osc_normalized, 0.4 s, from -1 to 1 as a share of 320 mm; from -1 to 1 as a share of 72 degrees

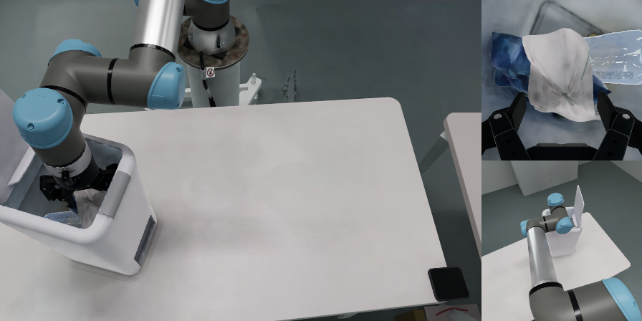R 673 53 195, 6 -3 -100, 59 -81 6, 79. Camera 852 448 994, -43 -17 -89, -40 92 2

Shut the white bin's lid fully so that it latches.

[0.005, 0.013, 0.476, 0.143, -0.089, 0.066, -0.81]
